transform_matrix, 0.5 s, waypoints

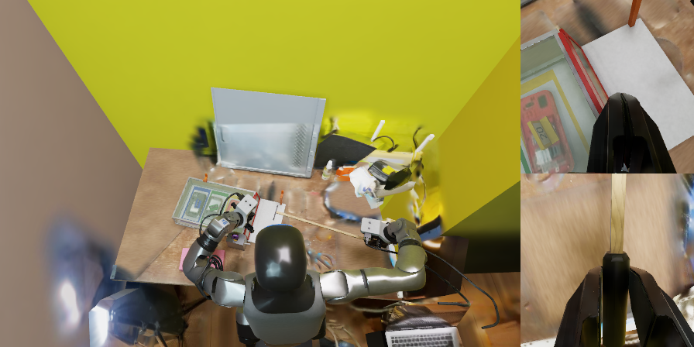R 186 -323 94, 9 34 -94, 95 -31 -3, 18. L 300 81 92, 46 -48 -74, -71 -70 1, 0. Camera -143 41 1156, 50 1 -87, -3 -100 -2
right matrix: 0.301 0.950 0.085 0.186 0.887 -0.311 0.341 -0.323 0.350 -0.027 -0.936 0.094; gripper: 0.018
left matrix: 0.529 -0.712 0.462 0.300 -0.524 -0.702 -0.482 0.081 0.668 0.013 -0.744 0.092; gripper: 0.000

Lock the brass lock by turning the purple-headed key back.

right matrix: 0.307 0.943 0.125 0.192 0.861 -0.332 0.386 -0.327 0.405 -0.011 -0.914 0.109; gripper: 0.000
left matrix: 0.503 -0.691 0.519 0.285 -0.476 -0.722 -0.501 0.073 0.721 0.005 -0.693 0.121; gripper: 0.012
